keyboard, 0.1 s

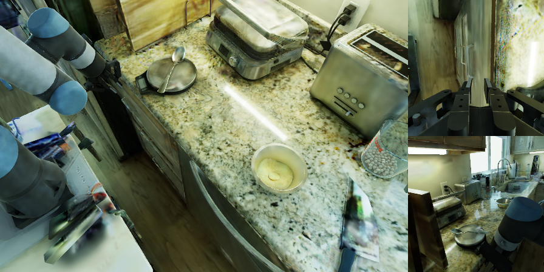R -298 611 604, 23 94 23, 74 -33 59, 18. Camera 620, 0 83 55, 100 0 0

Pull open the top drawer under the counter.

> f15 w1 i1 l1
